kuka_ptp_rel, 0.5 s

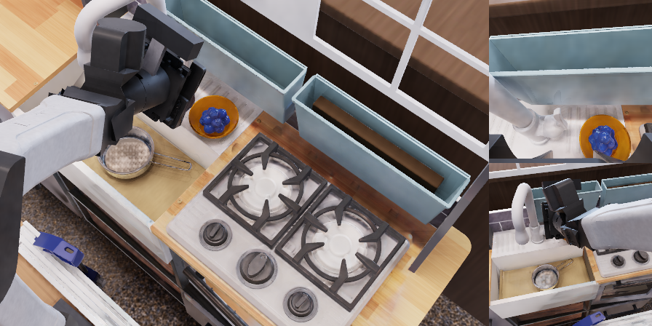R joints 22 92 48 6 14 17, 393 129 70, 80 7 -60, 1 -100 -9, 48. Camera 53 -268 839, 36 28 -89, 62 -79 0

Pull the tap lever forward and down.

PTP_REL {A1 -1.44, A2 6.77, A3 3.56, A4 5.83, A5 -2.08, A6 0.07}
GRIP(35.9)
